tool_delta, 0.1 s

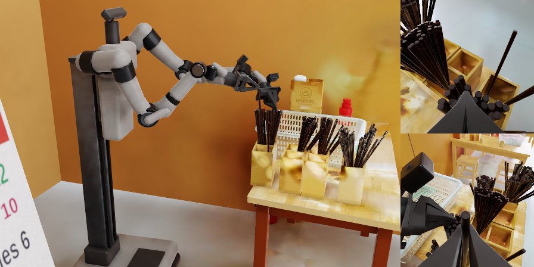R 229 427 1721, 96 29 4, 5 -4 -100, 7. L 316 523 1755, 26 47 -84, -96 2 -28, 0. Base. Camera 826, 0 34 94, 100 0 0

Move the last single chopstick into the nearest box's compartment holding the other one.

R522519494500500501493 L496501501500498499500 B500500500
